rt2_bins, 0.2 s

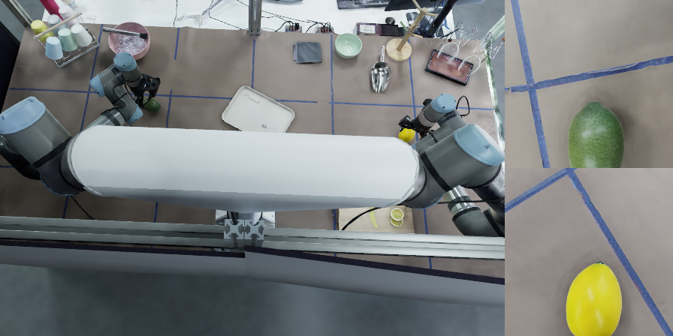R 406 -731 84, 0 1 -100, -52 -85 0, 88. L 540 484 80, 1 0 -100, -98 21 -1, 88. Camera -267 -22 1628, 30 0 -95, 3 -100 1

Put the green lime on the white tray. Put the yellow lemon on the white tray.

0 131 128 123 128 128 114 0 128 126 119 128 128 129 0
